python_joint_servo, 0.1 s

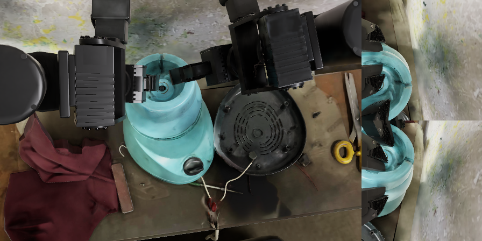R joints -77 -50 74 -118 -145 26 -63, 454 -33 248, 40 38 -83, 20 -93 -32, 26. L joints -102 46 -99 -118 148 24 66, 459 67 248, 45 -14 -88, -26 -97 2, 20. Camera 163 42 806, 34 -7 -94, -21 -98 0
right.servo_j([-1.352, -0.866, 1.292, -2.061, -2.527, 0.453, -1.102])
right.gripper.move(0.026)
left.servo_j([-1.787, 0.801, -1.734, -2.064, 2.576, 0.427, 1.153])
left.gripper.move(0.020)

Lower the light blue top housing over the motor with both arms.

right.servo_j([-1.342, -0.866, 1.297, -2.060, -2.513, 0.449, -1.093])
right.gripper.move(0.013)
left.servo_j([-1.776, 0.801, -1.739, -2.066, 2.560, 0.423, 1.142])
left.gripper.move(0.000)
